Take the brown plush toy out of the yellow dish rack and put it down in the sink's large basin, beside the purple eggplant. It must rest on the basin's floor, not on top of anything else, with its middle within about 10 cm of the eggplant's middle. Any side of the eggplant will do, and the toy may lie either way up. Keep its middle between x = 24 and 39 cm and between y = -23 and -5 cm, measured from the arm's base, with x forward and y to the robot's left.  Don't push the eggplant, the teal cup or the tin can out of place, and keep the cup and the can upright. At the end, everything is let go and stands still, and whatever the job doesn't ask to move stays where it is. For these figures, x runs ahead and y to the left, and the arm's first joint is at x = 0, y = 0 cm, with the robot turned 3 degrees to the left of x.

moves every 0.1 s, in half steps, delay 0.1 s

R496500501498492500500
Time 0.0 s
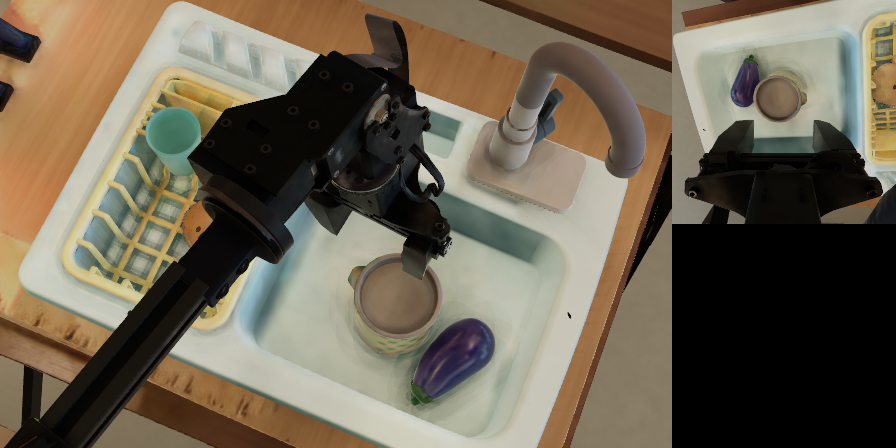C571 R504639296514599492416516552050

R494504499496486501500
R486506502494468499500
R477508506492452499500
R466508507490436498500
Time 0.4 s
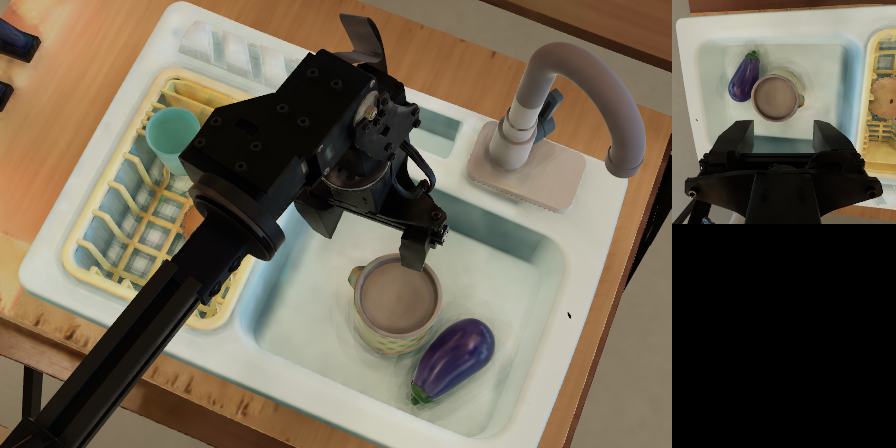C571 R503639297515599492408517536050

R462510508488426496500
R456510509487416496500
R452512510487408496500
R447514514487402496500
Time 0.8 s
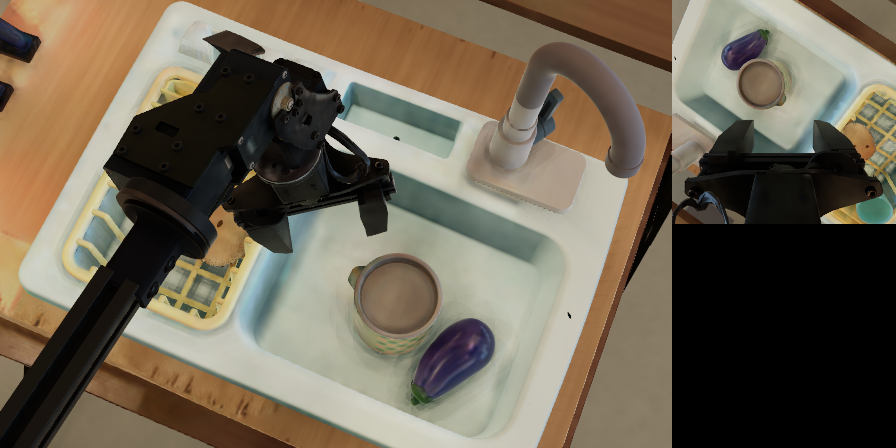C571 R495641299522597494405520476050

R447516512485400495500
R445518513485400495500
R445522513485400495500
R447526512485402495500
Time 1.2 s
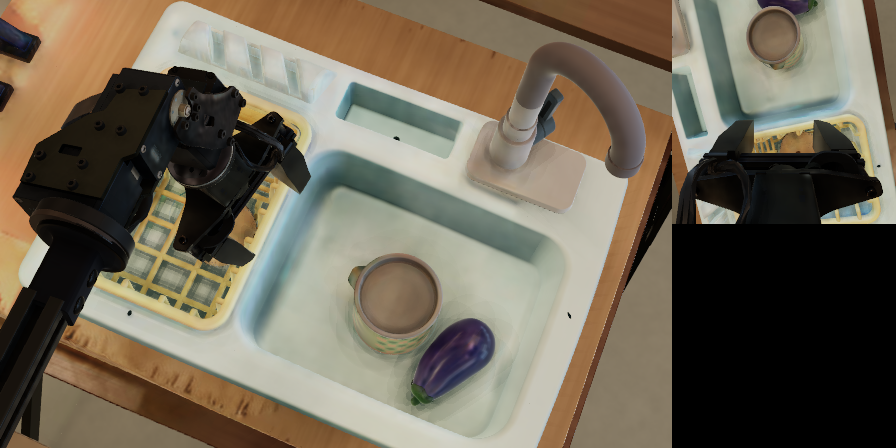C571 R484645302526596502450516415050

R450528510487408496500
R456532509487416496500
R460534508488424498500
R469536503490438498500
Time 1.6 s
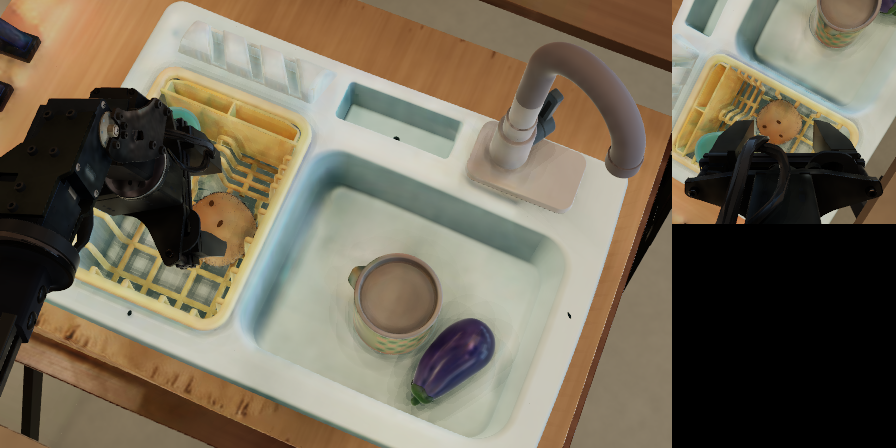C571 R475650305525596511516507402050

R477538502490448498500
R486536502494466499500
R490534498496482501500
R495526495496492501500
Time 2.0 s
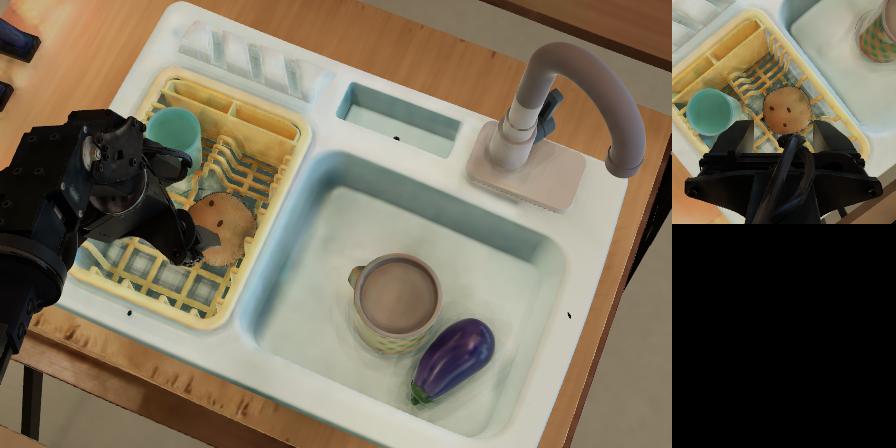C571 R471656306524596516549503413050

R497522495
R498514498
R498510498
R498508498
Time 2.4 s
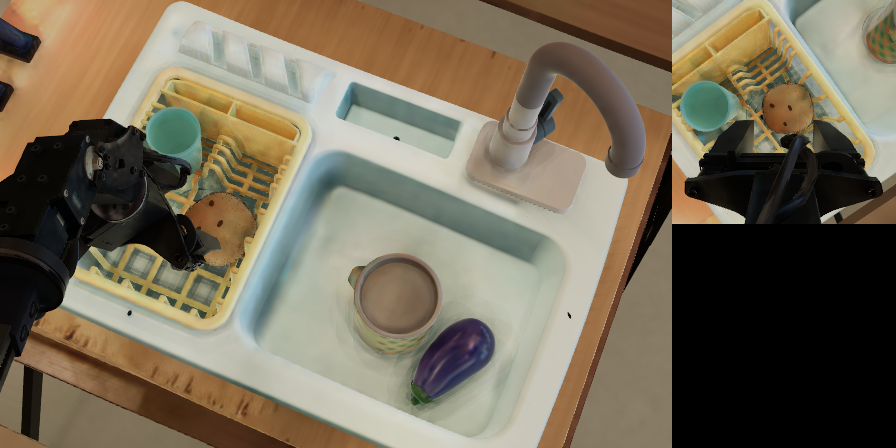C571 R470658306523596516551502414050

R498508498
R500508498
R500508498
R500506498
R500506498
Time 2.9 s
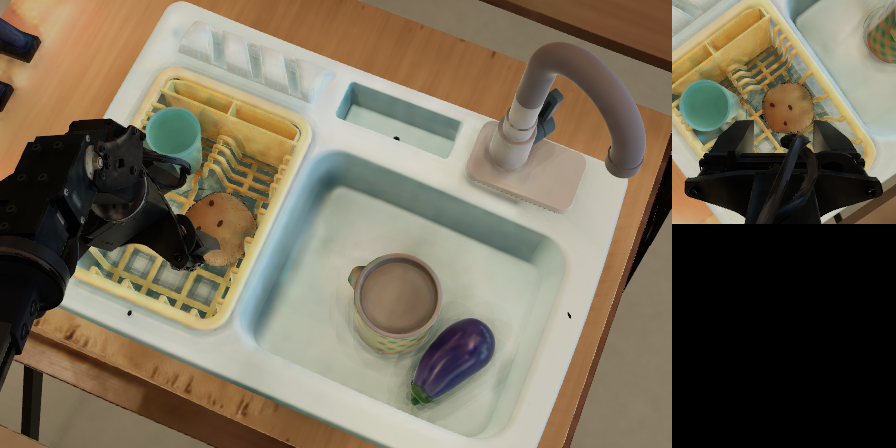C571 R470658306523596515551502414050

R500506498
R500504498
R500504498
R500504498
R500506498
R500506498
R500504498
R500504498
R505524497
R509542495
R513560494
R513568496
R513552494
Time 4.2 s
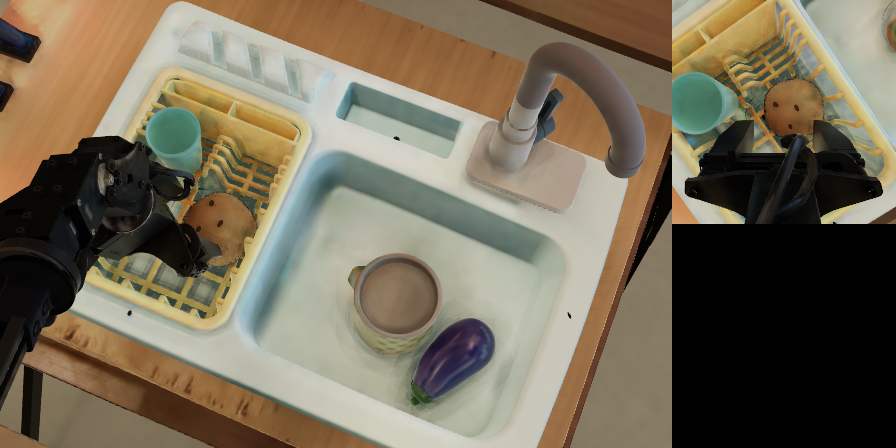C571 R470667307521596517553503416050

R511534494
R507522495
R507518493
R505518493496504501500
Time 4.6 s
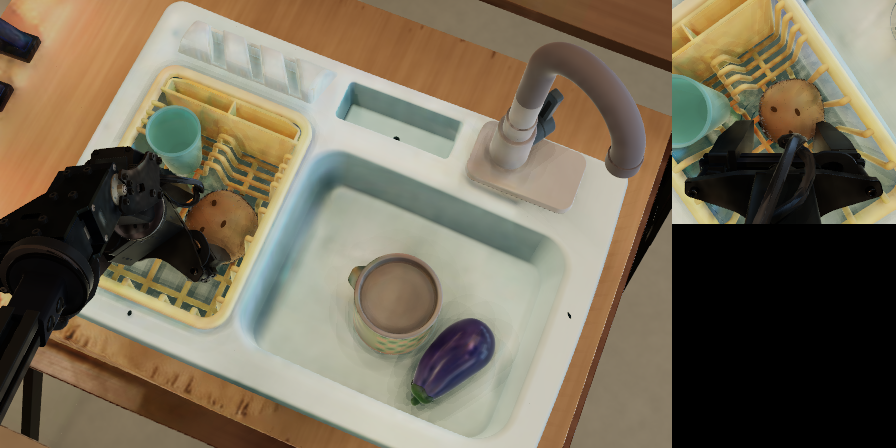C571 R471670308522596518553504415050

R505518493
R505518493
R505518493
R505518493494502501500
R505518493494502501500
R503510494
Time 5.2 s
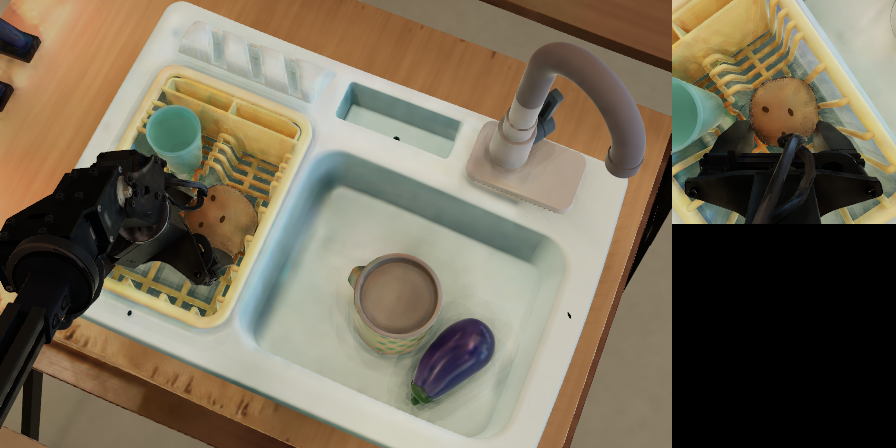C571 R471671307522596517552503415050

R503508494
R503510494
R503510494
R503510494
R503510494
R503510494
R503508496
R503506496
R503506496
R503506496
R503506496
R503506496
R503506496
R503506496
R503506496
R503506496
R503506496
R500504498
R502504498
R502504498500502500488
R500504498500502500488
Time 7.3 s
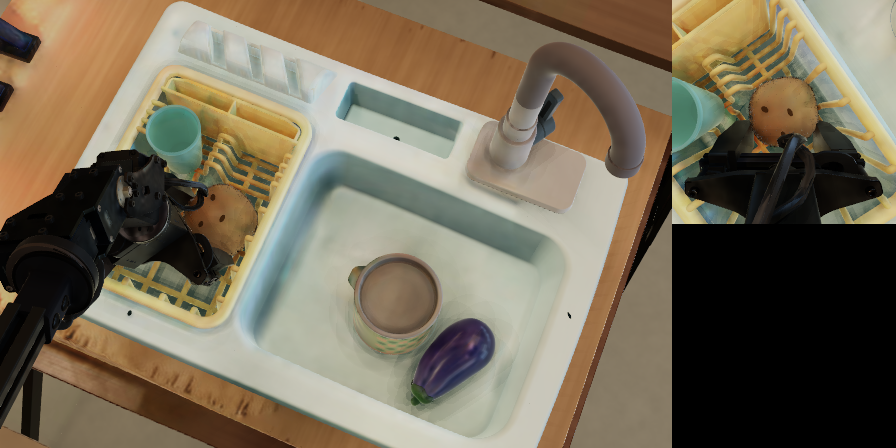C571 R471671307522596517552503415048

R500504498500502502493
R498504498
R499502496
R499502496
R495492491498500500506
R490480486
R488454488
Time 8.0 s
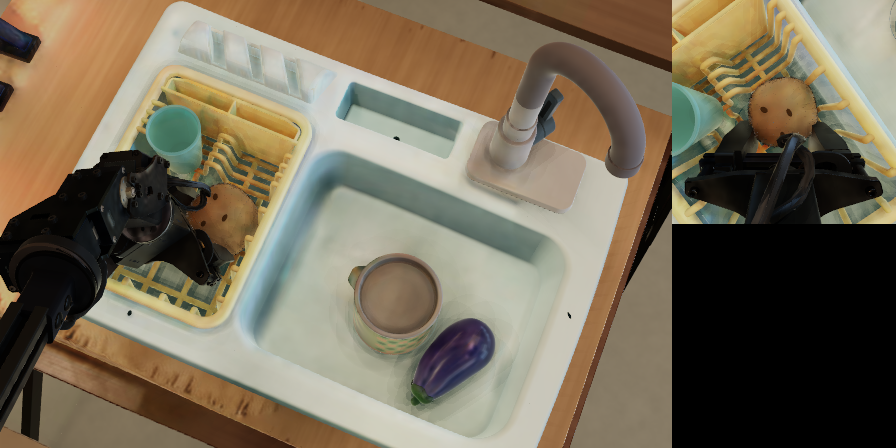C571 R472671307522596517552503414043

R488428488
R492414499
R497406508508498499500
R497422508508498499500
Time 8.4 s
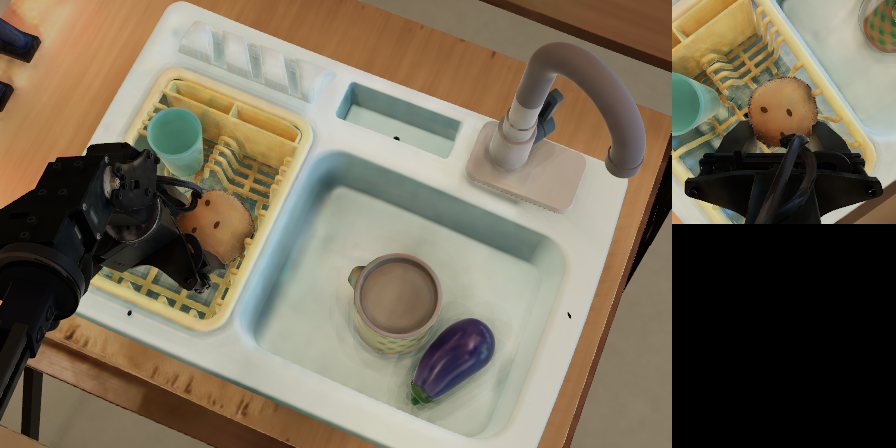C571 R471663303523597511550498413043

R495440505508498499500
R493462503506498501500
R491474503508498501500
R491480503
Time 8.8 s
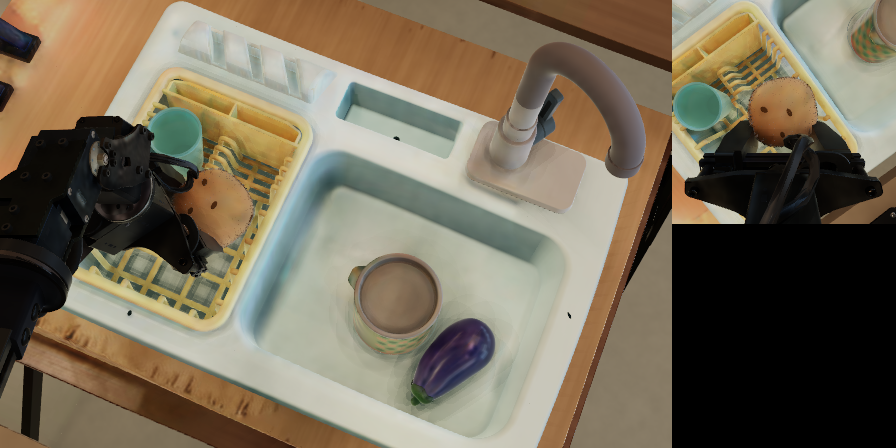C571 R472655304523597512550499413043

R491480503
R492482501
R494482501
R494482501
R491480503
R491482503
R494482501
R494482501
R492482501
R494482501
R502480502506510503500
R508480501508520503500
R526478500511540508500
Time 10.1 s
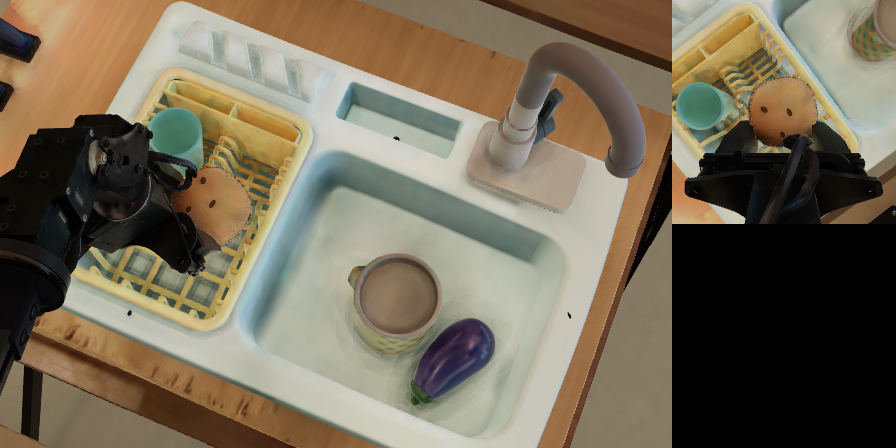C571 R472655304523597512548500412043

R541478499514558510500
R561478496516578513500
R568480495516586515500
R580480495517596517500
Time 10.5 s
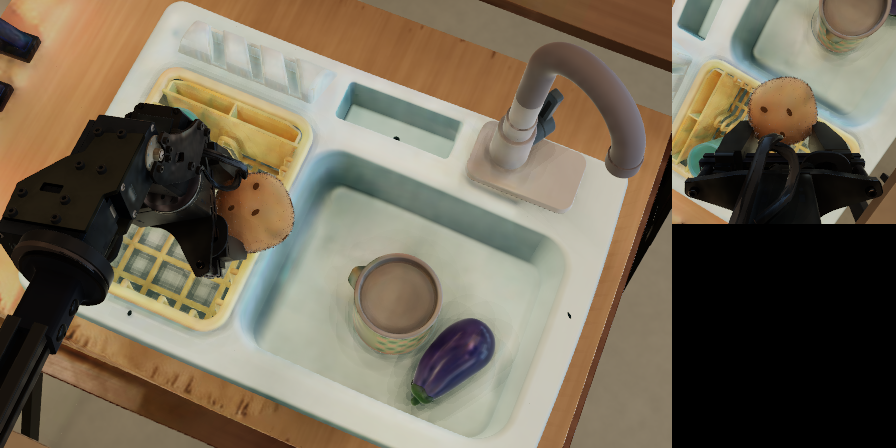C571 R481652304520597512503512401043

R584480493519602519500
R590482492519604517500
R590484492517606517500
R590486494517602517500
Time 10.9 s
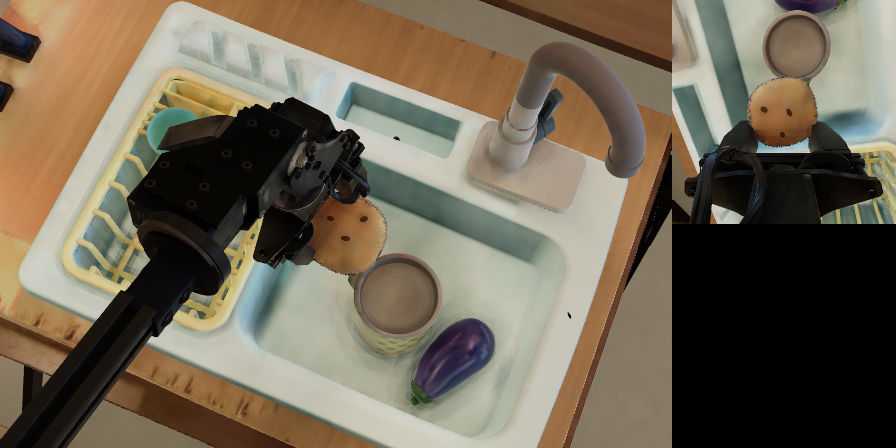C571 R498651303515598512433519429043

R590490494517598517500
R584496493516590517500
R580498493516582515500
R568508495514570512500
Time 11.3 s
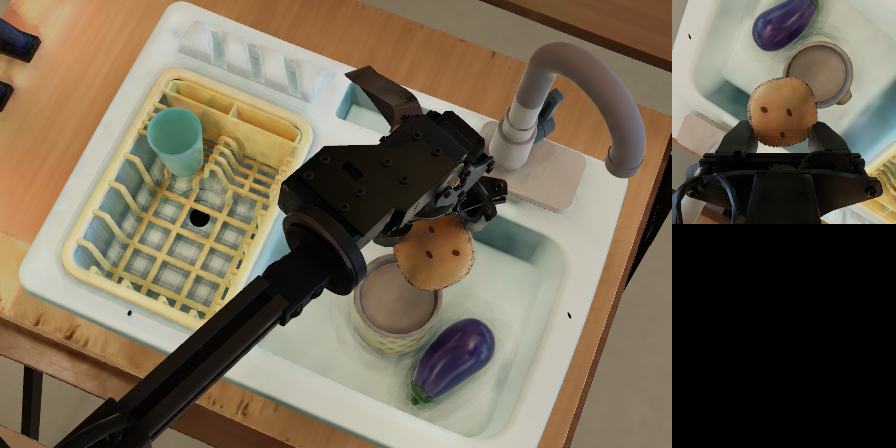C571 R516652303511598515401512492043

R559514496511562510500
R541522499509546508500
R526526502509532506500
R512520504508518501500
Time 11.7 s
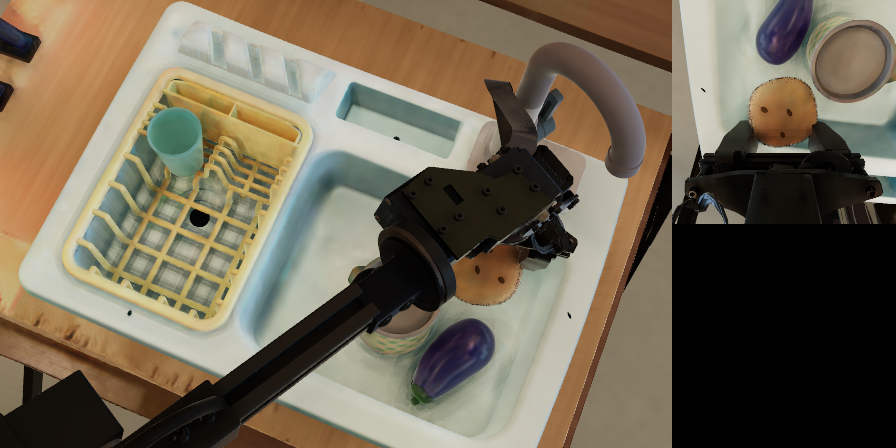C571 R526658301508598516405502532043

R503512505504508499500
R497502506
R497494506
R499488506
